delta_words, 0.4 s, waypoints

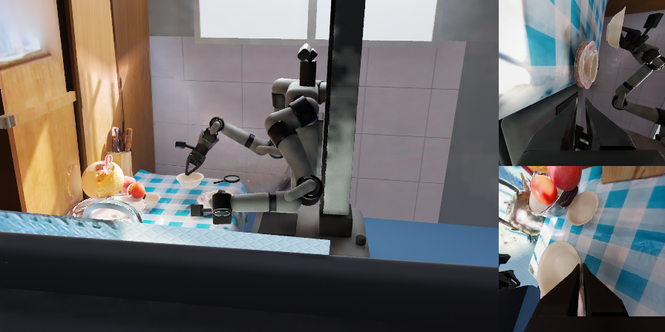R -264 722 1888, -47 70 -54, -23 49 84, 5. L -103 755 1597, -6 41 91, -3 -91 41, 13. Base. Camera 842, 0 34 94, 100 0 0

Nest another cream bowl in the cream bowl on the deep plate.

R right 65 down 6 near 35 ccw 17 tipright 2 close 5 L right 0 open 1 B500500500
